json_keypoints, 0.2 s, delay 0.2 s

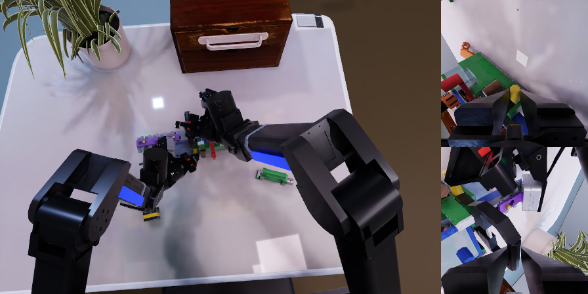R 478 22 140, 50 62 -61, 0 70 71, 17. L 417 24 29, 52 -60 -60, 0 71 -71, 16. Camera 206 -40 759, 30 -3 -95, -16 -99 -2
{"right": {"points": [418.8, -51.9, 213.2, 478.4, 9.3, 127.0, 478.3, 35.3, 153.3]}, "left": {"points": [354.7, 96.1, 101.9, 417.3, 36.6, 16.7, 417.4, 11.0, 42.3]}}

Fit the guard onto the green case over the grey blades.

{"right": {"points": [399.9, -77.2, 235.4, 459.8, -22.3, 143.3, 459.2, 15.2, 180.4]}, "left": {"points": [347.4, 119.4, 130.1, 410.5, 66.9, 39.0, 411.5, 31.0, 74.4]}}
